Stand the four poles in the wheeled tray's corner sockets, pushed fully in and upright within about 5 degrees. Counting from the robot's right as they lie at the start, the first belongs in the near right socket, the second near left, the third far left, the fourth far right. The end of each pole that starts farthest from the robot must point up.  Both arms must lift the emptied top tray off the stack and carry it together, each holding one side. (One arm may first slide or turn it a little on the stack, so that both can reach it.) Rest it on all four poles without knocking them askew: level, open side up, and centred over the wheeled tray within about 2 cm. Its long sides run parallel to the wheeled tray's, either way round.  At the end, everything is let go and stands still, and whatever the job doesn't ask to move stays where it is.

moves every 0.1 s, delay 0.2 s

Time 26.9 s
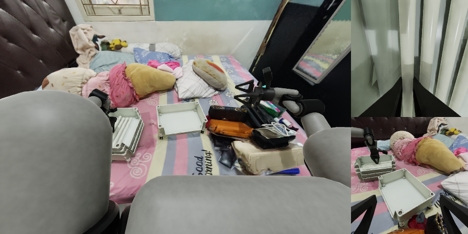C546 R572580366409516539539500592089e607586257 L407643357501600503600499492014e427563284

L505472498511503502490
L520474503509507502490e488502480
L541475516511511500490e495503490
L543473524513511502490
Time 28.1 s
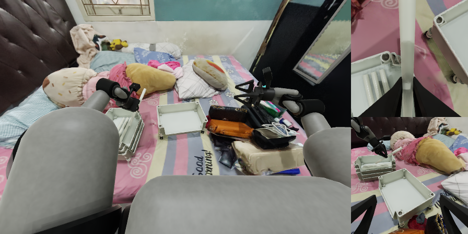C546 R572580366409516539539500592089e607586257 L455613380518582554592506460014e427574277

L558483528513507496490
L559483528512506495490
L557486527512505495490
L558487526512504495490
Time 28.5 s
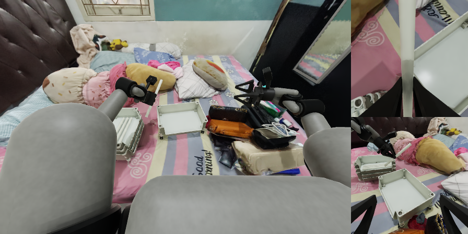C546 R572580366409516539539500592089e607586257 L476607389528572564588508453014e434577283

L559489525511504494490
L560489525511503494490
L560489524511502494490
L562489523511502494490
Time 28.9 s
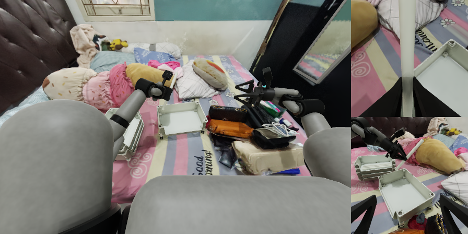C546 R572580366409516539539500592089e607586257 L498603399536558573586509450014e446581289

L563490522511501493490
L563491521511500493490e551508512
L562493518510499493490e553507510
L562494516509498492490
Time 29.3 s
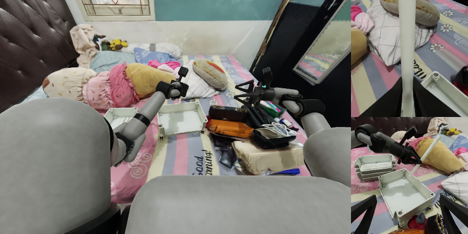C546 R572580366409516539539500592089e607586257 L521598408541542581587509451014e462582295

L552502512507497494490
L546504509506498495490
L530507505504498497490
L518511502502499499490e523503498
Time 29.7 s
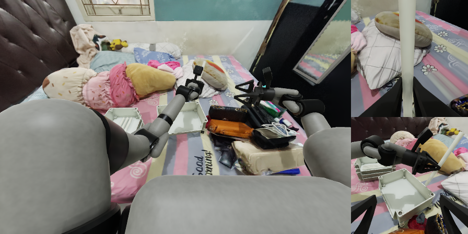C546 R572580366409516539539500592089e607586257 L542597414542528587589506455014e479583297

L507510501e515506496
L505515499
L504510499
L502504500
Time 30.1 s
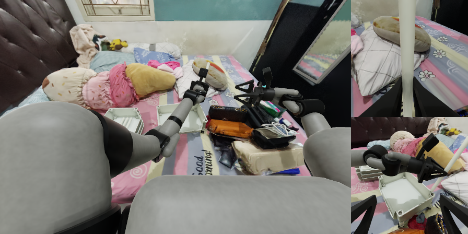C546 R572580366409516539539500592089e607586257 L546601414541526588590506457014e486583297

L503500500
L503501500
L503501500
L502501499
hold
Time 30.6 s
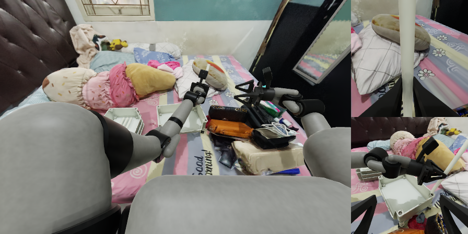C546 R572580366409516539539500592089e607586257 L546602414541526588590506457014e486583297

hold
L498508501
L495516503498500502490
L495517502
L498510500
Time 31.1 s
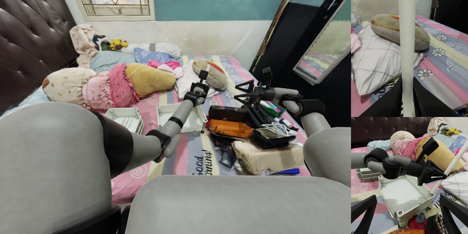C546 R572580366409516539539500592089e607586257 L545605415541527587590506456014e486583297

L500507500
L500506500
L500506502e507503498
L501505503e509502499
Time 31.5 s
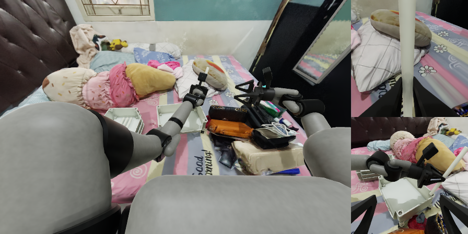C546 R572580366409516539539500592089e607586257 L545606415540527587590507456014e488582297

L503505502
L504506502
L503506503
L503506503
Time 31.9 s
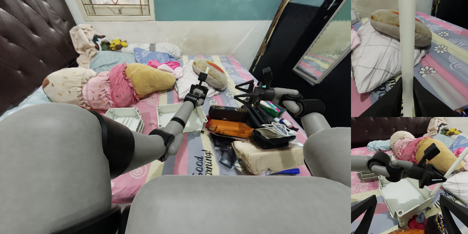C546 R572580366409516539539500592089e607586257 L546607417540527587590507457014e490582297

L501503501502500498490
L499504497504500496490
L495502493508500494490
L492505490509500493490
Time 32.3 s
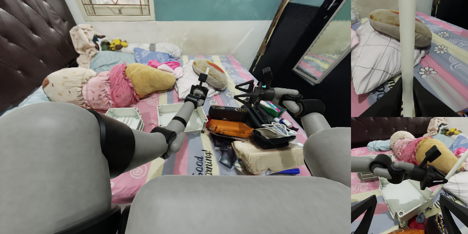C546 R572580366409516539539500592089e607586257 L547607417541524588590506457014e490582297

L491507488510500493490
L491507487510500493490
L492507488509500493490
L493507490507500494490
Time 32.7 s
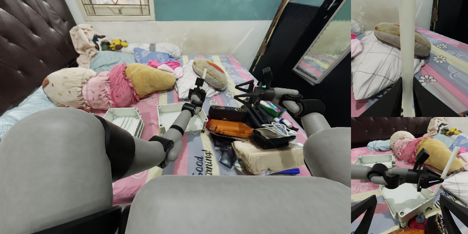C546 R572580366409516539539500592089e607586257 L543608413542506590590503457014e489587293

L495507493504500496490
L497510496
L498511498
L498510499
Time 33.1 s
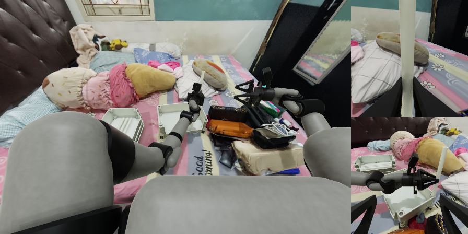C546 R572580366409516539539500592089e607586257 L542609411543497590590500457014e488590290

L499508500
L500508500
L500506500
L499506499
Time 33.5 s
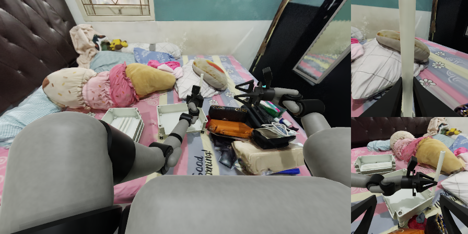C546 R572580366409516539539500592089e607586257 L541612410542496590591500457014e489590291

L499505499
L499504499
L499504499
L500504499
L500504499
L500503499
L500503499
L499503500
L499503500
L500503500
L500503500
L500503500
L500503500
L500503500500500500517
L500503500500500500517
L500502500500500501515
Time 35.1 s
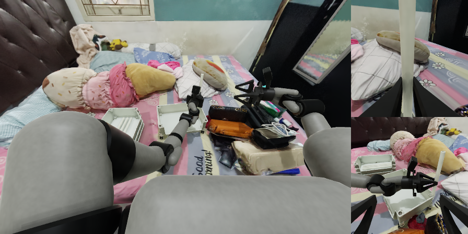C546 R572580366409516539539500592089e607586257 L541613410543497590590500457021e489590291

L500494502
L500494502
L500495501
L500496501
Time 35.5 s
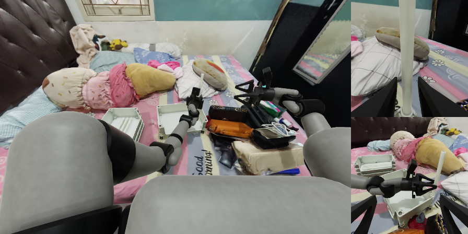C546 R572580366409516539539500592089e607586257 L541615410543498590590500457029e489590291

L497498494
L494498488
L485497477
L476503468
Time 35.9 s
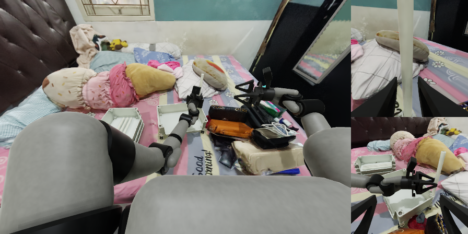C546 R572580366409516539539500592089e607586257 L541610409544495590590502456029e485593287

L457510469496496503500
L443516475495494505500
L435517480494493505495e468518464
L433517481492493505495e471515465
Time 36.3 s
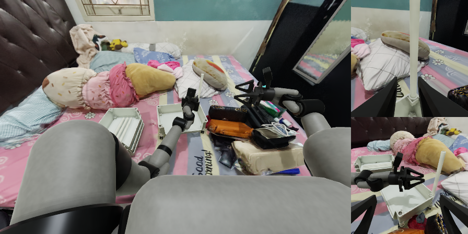C546 R572580366409516539539500592089e607586257 L527610398540499592591503460029e474602275

L436515481489494505500
L438514481488495505500
L437512482488494505500
L438512481487494505500
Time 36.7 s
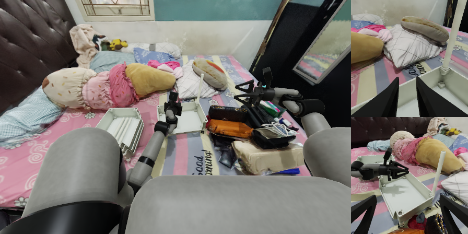C546 R572580366409516539539500592089e607586257 L499615392530514594595506469024e461606264

L439511481485495504500
L438509481484495504500e480498486
L439507480483494503500e482496490
L442508479482494502500
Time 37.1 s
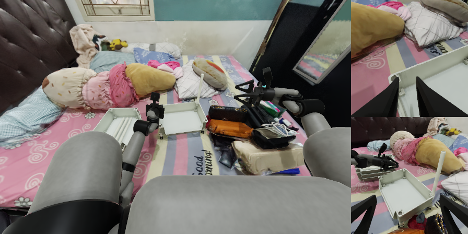C546 R572580366409516539539500592089e607586257 L472618385519535592597507477024e450605258

L442508480481495502500
L440505481481495502500
L441502481480495501500
L440502481479495501500
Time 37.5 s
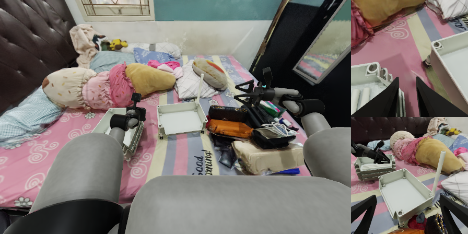C546 R572580366409516539539500592089e607586257 L447623377510560579599505485024e442601257

L443505481479495500500
L446504481480495500500
L457503485483496499500
L465503489486497499500
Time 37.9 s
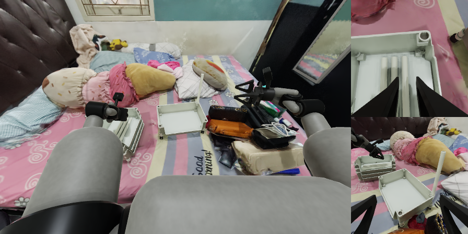C546 R572580366409516539539500592089e607586257 L424625369504581559600502491024e432592262

L479504493492499499500
L490506495495500499500
L498506498
L500505499
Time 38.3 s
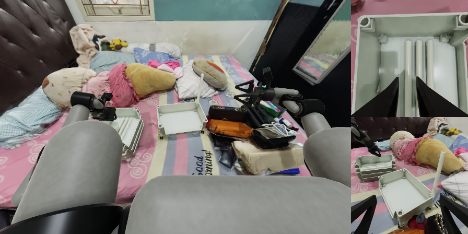C546 R572580366409516539539500592089e607586257 L413625366502588548600501494024e426584265

L502502500
L502503499
L502503499
L502503500
L502502500
L501502500
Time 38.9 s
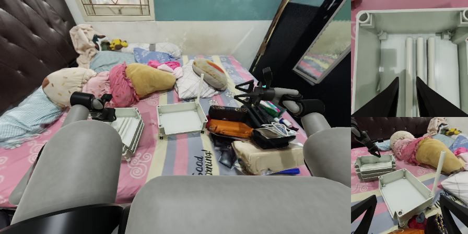C546 R572580366409516539539500592089e607586257 L413626365503588547600500494024e425583266

hold
hold
L501512496492500501500
L501523491485501501500
L499524489481501501500
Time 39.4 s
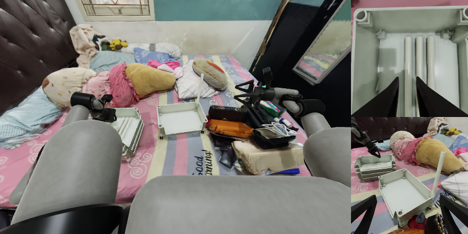C546 R571580366409516539539500592089e607586257 L415631364504592540600498493024e425580269

L493518490482500503500
L494505497491499503500
L496504497491499502500
L497509493488500502500e502477520
